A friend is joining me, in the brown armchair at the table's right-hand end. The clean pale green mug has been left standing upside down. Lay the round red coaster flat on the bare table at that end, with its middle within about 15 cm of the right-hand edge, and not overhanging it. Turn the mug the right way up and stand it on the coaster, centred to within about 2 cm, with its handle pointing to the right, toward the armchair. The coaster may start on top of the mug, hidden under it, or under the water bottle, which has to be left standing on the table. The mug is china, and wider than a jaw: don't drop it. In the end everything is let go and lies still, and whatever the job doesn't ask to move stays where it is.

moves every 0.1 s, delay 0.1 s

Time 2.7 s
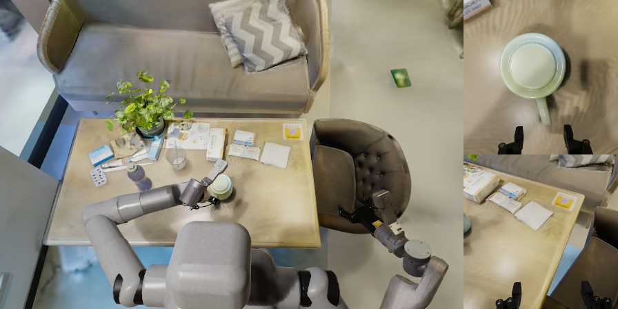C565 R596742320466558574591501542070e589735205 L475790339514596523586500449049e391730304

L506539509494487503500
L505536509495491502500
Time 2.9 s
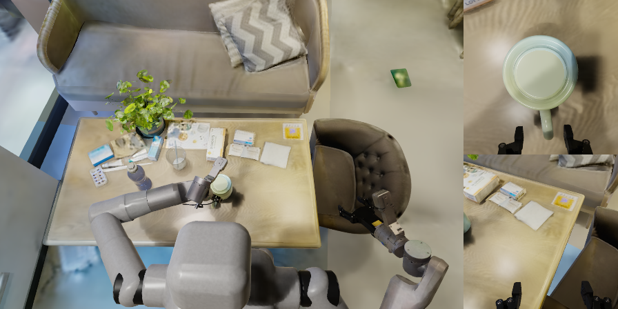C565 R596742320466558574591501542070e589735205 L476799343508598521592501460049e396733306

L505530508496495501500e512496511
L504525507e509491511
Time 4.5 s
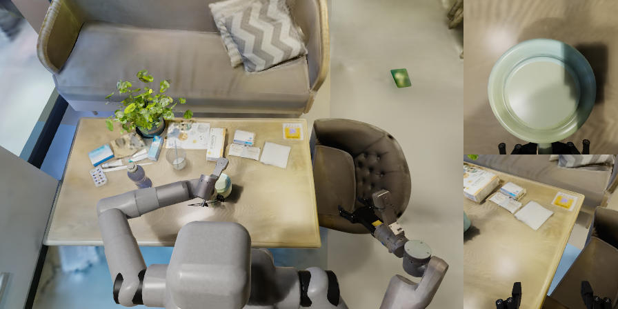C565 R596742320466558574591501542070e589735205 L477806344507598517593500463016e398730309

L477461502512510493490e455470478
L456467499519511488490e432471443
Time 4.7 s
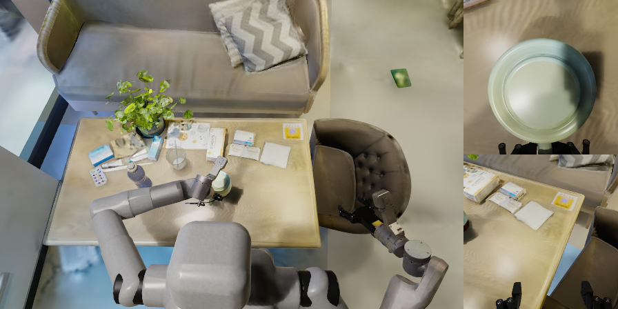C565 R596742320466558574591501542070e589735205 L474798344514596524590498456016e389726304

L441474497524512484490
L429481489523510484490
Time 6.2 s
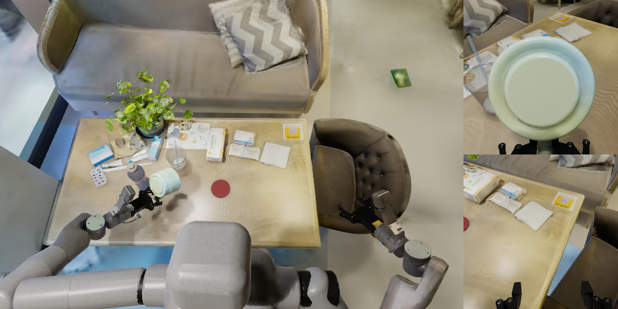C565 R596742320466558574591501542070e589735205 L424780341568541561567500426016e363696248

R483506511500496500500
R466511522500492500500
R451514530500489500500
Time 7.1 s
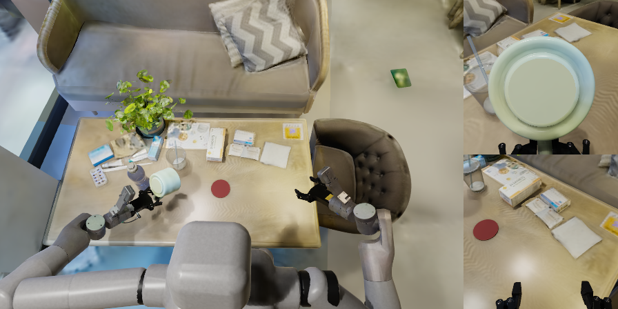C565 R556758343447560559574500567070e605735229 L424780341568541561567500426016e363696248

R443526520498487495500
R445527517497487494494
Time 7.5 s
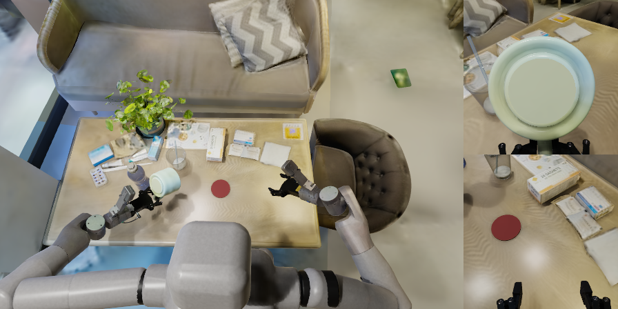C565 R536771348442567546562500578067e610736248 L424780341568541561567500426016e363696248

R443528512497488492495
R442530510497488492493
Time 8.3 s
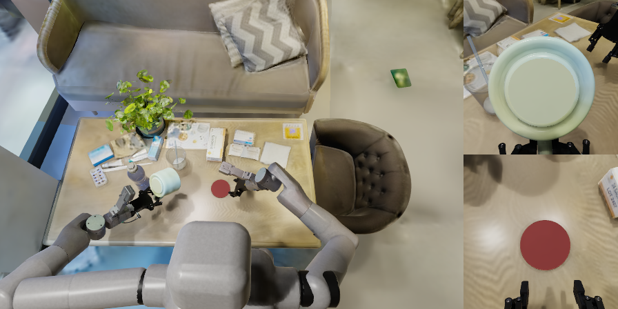C565 R494801354451585518534500594053e586748290 L424780341568541561567500426016e363696248

R490501502
hold
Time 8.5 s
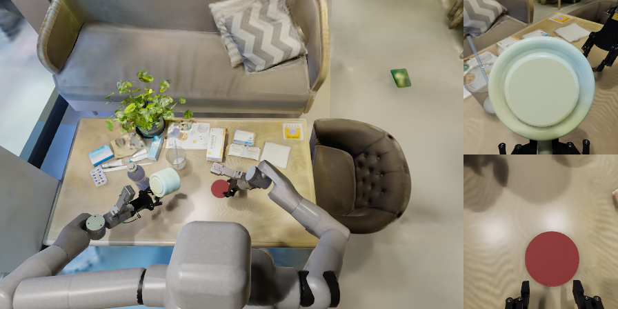C565 R489803354452586515531500595052e581748294 L424780341568541561567500426016e363696248

hold
hold
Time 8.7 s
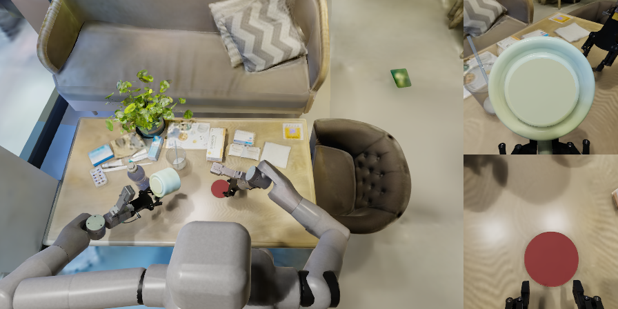C565 R489803354452586516531500595052e580749294 L424780341568541561567500426016e363696248

R487506506
R473513511
R461516513
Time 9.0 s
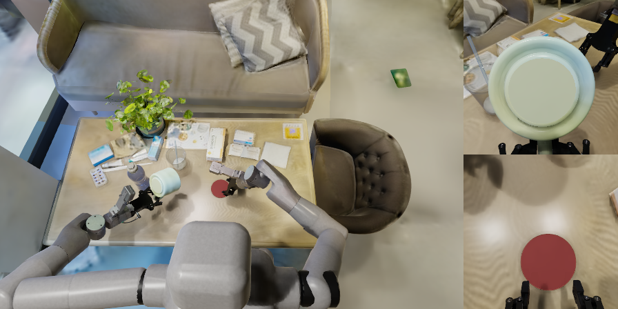C565 R485805357453587516532500595052e576750296 L424780341568541561567500426016e363696248

R458517514
R462518512
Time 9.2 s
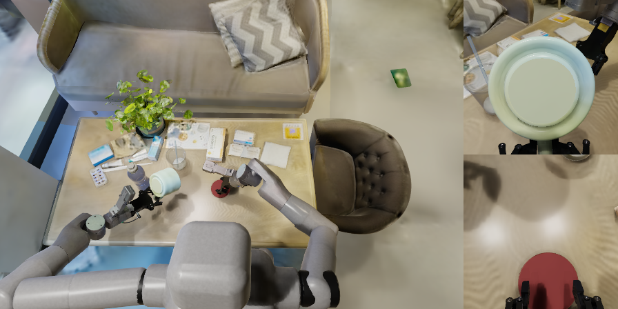C565 R477809360453587516532500595052e568751298 L424780341568541561567500426016e363696248

R466519510
R481518505
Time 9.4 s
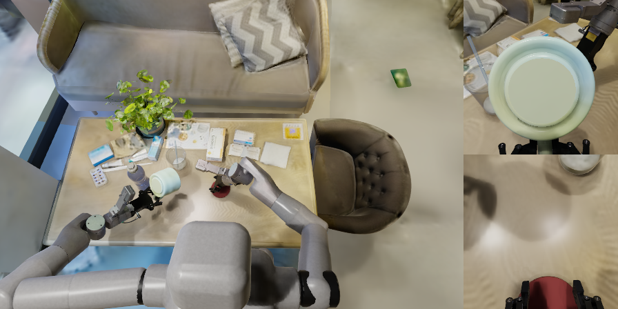C565 R471813363452586516532500595052e562751300 L424780341568541561567500426016e363696248

R493517501
R500514500
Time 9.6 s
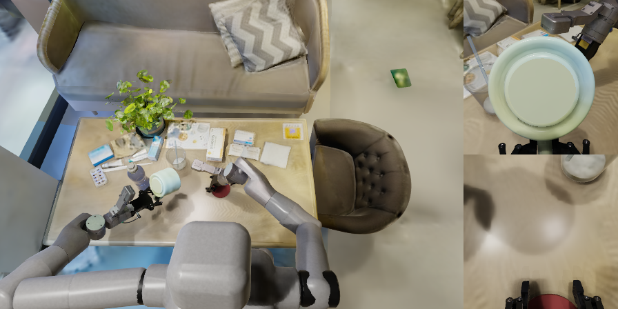C565 R469815363452586516531500595052e559752300 L424780341568541561567500426016e363696248

R501512498
R499506498
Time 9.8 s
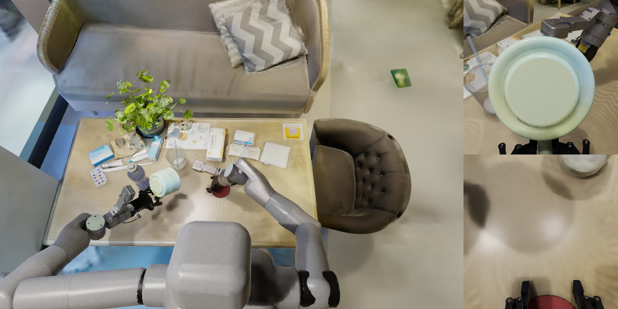C565 R469818363452586516532500595052e558752300 L424780341568541561567500426016e363696248

R499503498
R500502499
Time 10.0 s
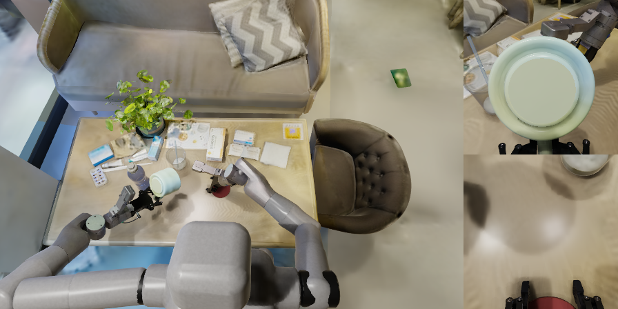C565 R469818363452586516532500595052e558752300 L424780341568541561567500426016e363696248

R500502499
R500502499
R501502499
R501502499
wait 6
R508500497
R516499494
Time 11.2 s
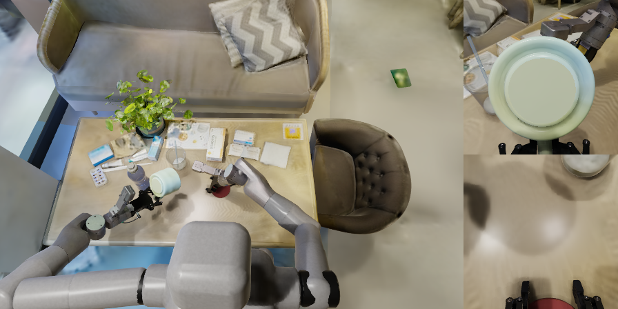C565 R469818363452586516531500595051e559753299 L424780341568541561567500426016e363696248

R530499491
R540499489499499500500
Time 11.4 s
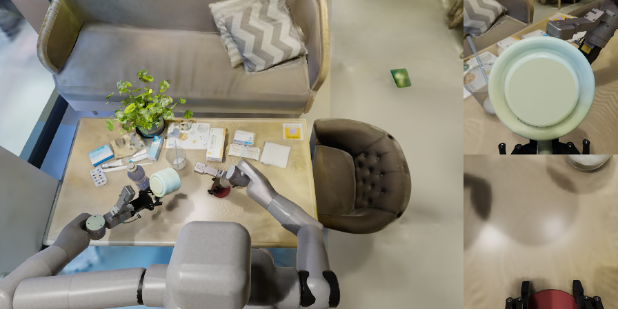C565 R472818361452586516531500595051e562753298 L424780341568541561567500426016e363696248

R547500487
R550500487500498499500
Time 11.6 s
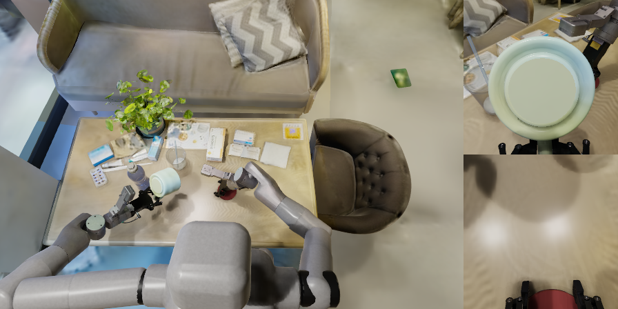C565 R483818358452586515530500596051e572753294 L424780341568541561567500426016e363696248

R551500485
R551500486501498500500
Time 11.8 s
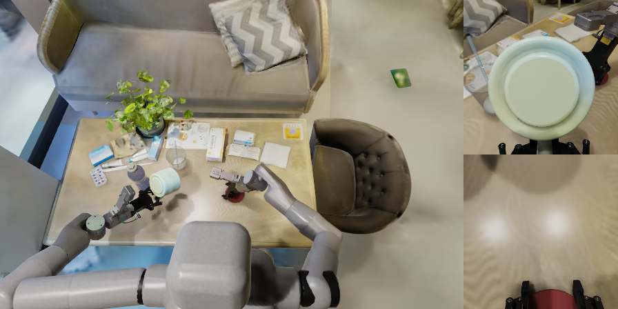C565 R492818354452587514528500596051e580751290 L424780341568541561567500426016e363696248

R551500485500498500500
R552500485500498499500
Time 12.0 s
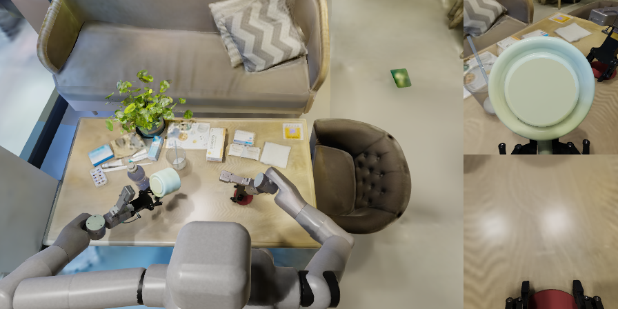C565 R502818351451586513525500597051e588749286 L424780341568541561567500426016e363696248

R552500487500497499500
R552500488500497499500
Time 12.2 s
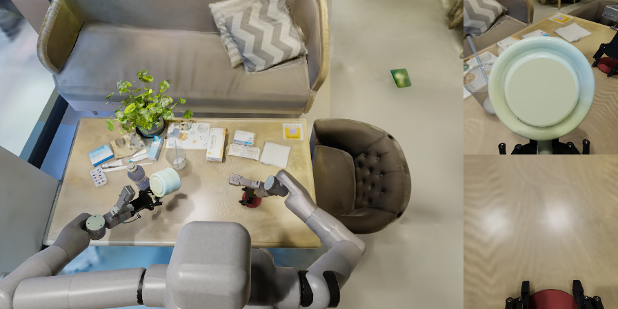C565 R509818348451586512523500597051e593747282 L424780341568541561567500426016e363696248

R553501491500498499500
R553501491500497499500
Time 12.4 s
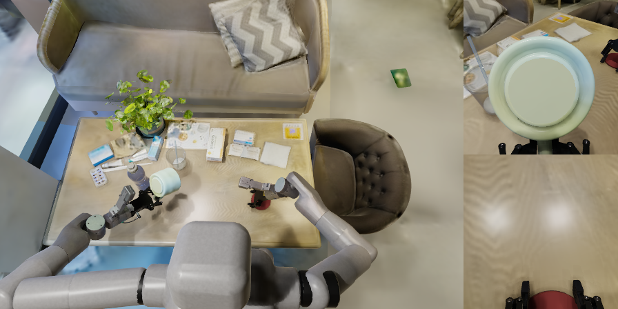C565 R521818345450586510520500598052e600742277 L424780341568541561567500426016e363696248

R554501492500496499500
R555500493500496499500
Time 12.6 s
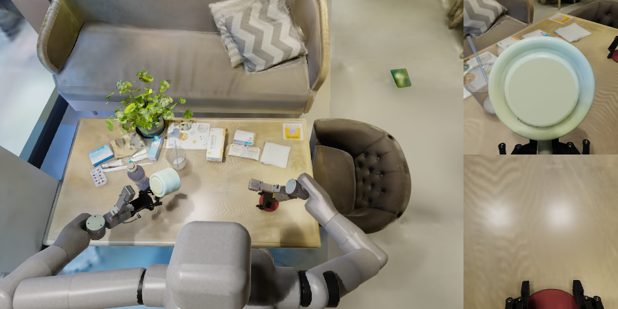C565 R530818343449586508516500599052e605738274 L424780341568541561567500426016e363696248

R555501494500498498500
R553501495500498498500
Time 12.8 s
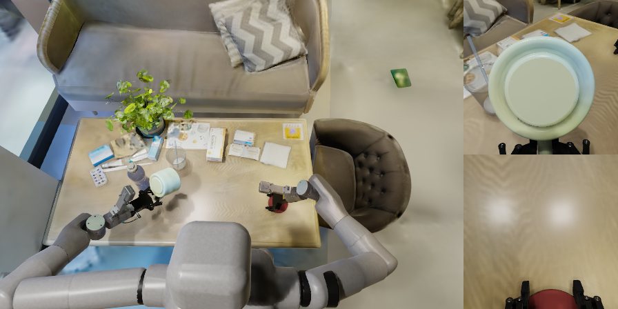C565 R541818341449586507514499599052e609734271 L424780341568541561567500426016e363696248

R543501496
R535501498
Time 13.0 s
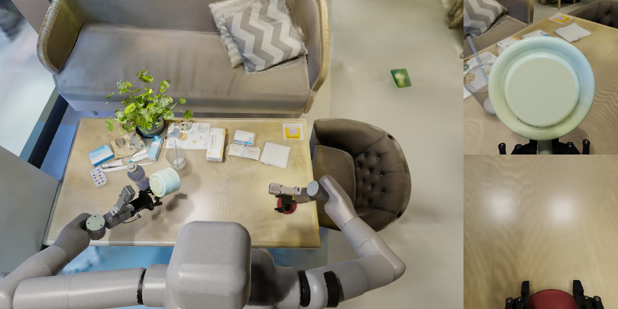C565 R549818340450586507512499599052e611732268 L424780341568541561567500426016e363696248

R519501498
R509501499
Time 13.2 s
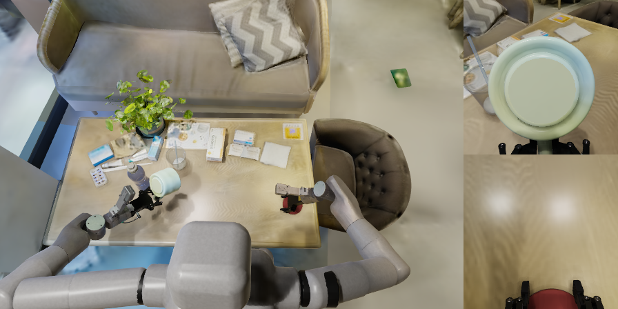C565 R553818340450586507512499599052e612730267 L424780341568541561567500426016e363696248

R503501500
R503501500
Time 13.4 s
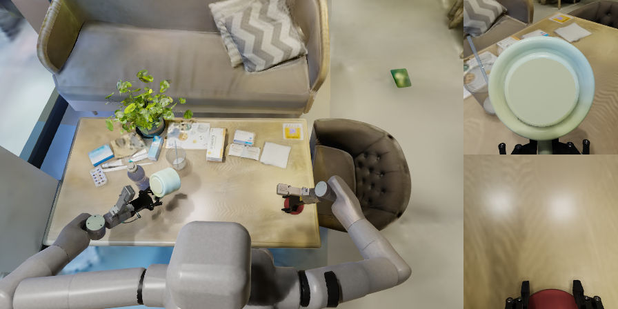C565 R554818340450586507513499599052e612730267 L424780341568541561567500426016e363696248

R503500500
R503500500
R503501500
R502501500
hold
R502500500
R502500500
R502501500
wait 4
R497485500 L516498501504503497490
R492470501 L533496501508507494490
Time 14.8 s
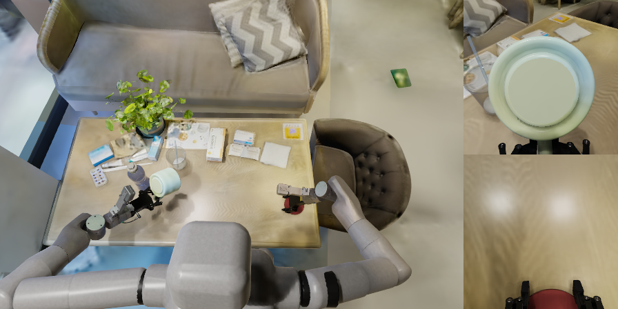C565 R554817339451587506513501599052e613729267 L426779341570538561566501424016e363697250

R485450504499500503500 L545497500510509492490
R483438505498500505500 L547497501511509491490
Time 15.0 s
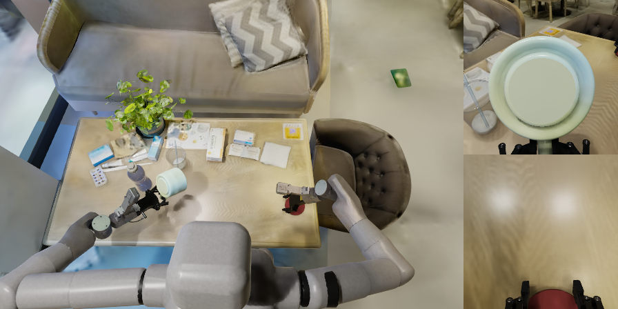C565 R552809339450587504514503599052e614727266 L435778341576529558560503420016e363701254

R478438506491504510500 L550497500511510490490
R472443505483508516500 L552497500511510490490
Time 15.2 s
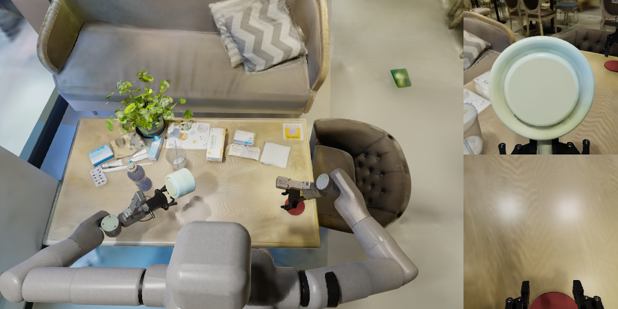C565 R548796338445584499516511598052e614726268 L446776341582518554554506416016e363707259

R469452506480509520495 L552497501511510490490
R469459507480510521495 L552497501511510490490
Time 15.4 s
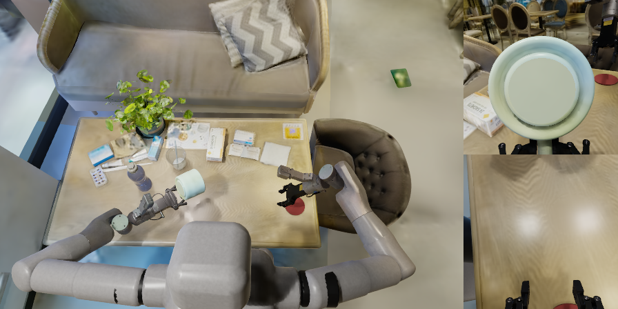C565 R544789338437577493519525595051e613727270 L454776341586510551550508414016e364713264

R469462506479510520495e493502517 L553497501512510490490
R470462504479510520500e495499515 L553495501512510489490e522548523
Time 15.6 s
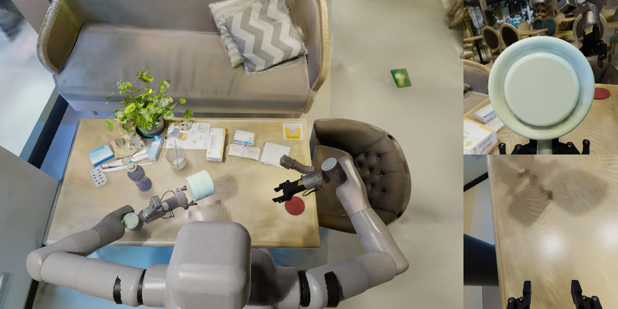C565 R537781339425564487521543588047e611729273 L465775340590500544544512411016e367721270

R473462504479509519500 L552494502512510489490e526549519
R472463503478509520500 L550495503511509490490
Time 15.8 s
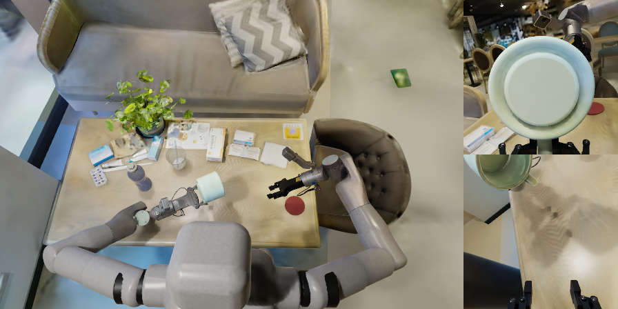C565 R531772340413547483520564574045e610730276 L478773340593486535537518409016e373732276

R471463502478510520495 L545497503510508491490
R471464501478510520495e495510498 L541495503510507491490
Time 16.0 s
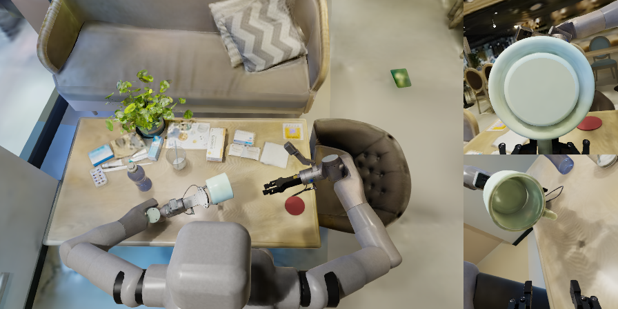C565 R525764341406530484515578561044e608732276 L488773340594478527532523408016e380740281

R471465500478509521495e496510495 L523498503506504496490
R472466499478509520500 L507499503e507511496
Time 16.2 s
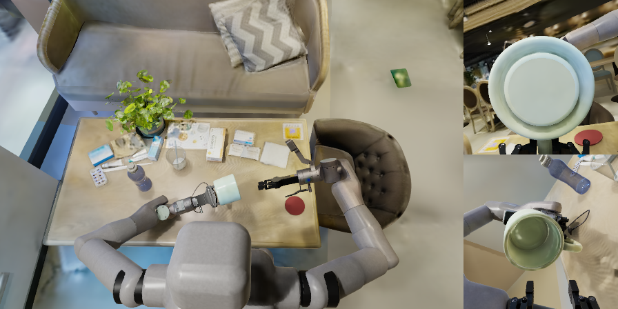C565 R519757341402513488506589546040e607735275 L494772339594472522529525408016e384744283

R474468498479508518500 L498499504e501507491
R476470497481507517500 L498500503
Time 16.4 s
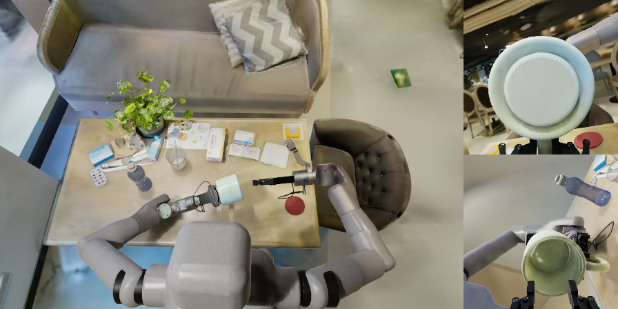C565 R515752342400502492499594535039e606738274 L494772340594473522529526408016e385745283

R486483497490504510500e499505492
R495494496498501504500e503496499
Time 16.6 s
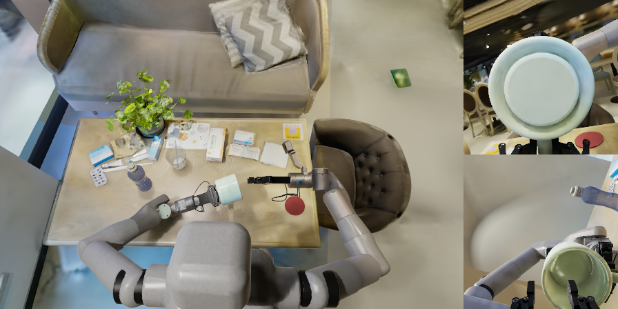C565 R510747341401489498489597523039e604741271 L494772340594473522530526408016e385746282

R500497500
R499495500
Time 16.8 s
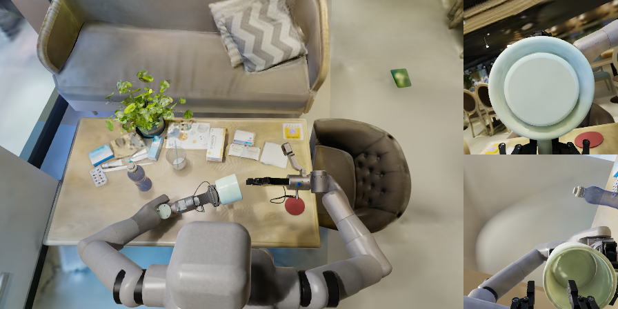C565 R511747341401489498489597522039e605740270 L494772340594473522530526408016e385746282

R499495500
R499495500
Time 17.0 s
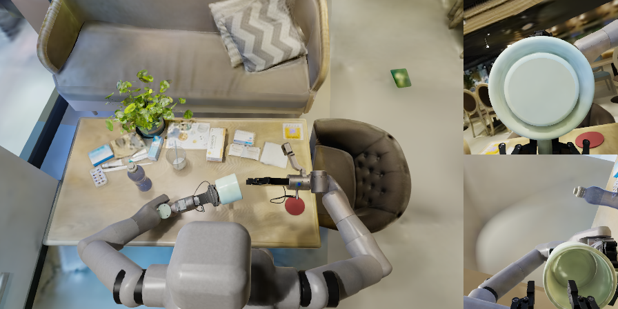C565 R511747341401489498489597523039e605740270 L494772340594473523530526408016e385746282

R499496501
R500498501
